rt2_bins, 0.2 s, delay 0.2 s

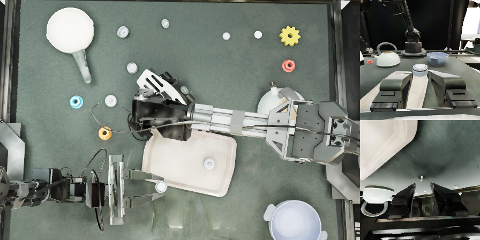R 181 -17 32, 37 -38 -85, 70 71 -2, 38. L -55 40 95, 1 -100 8, -100 -1 0, 24. Camera 7 17 856, 11 -3 -99, 0 -100 3

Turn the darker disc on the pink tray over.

0 128 128 128 128 128 128 56 128 128 128 128 128 128 179
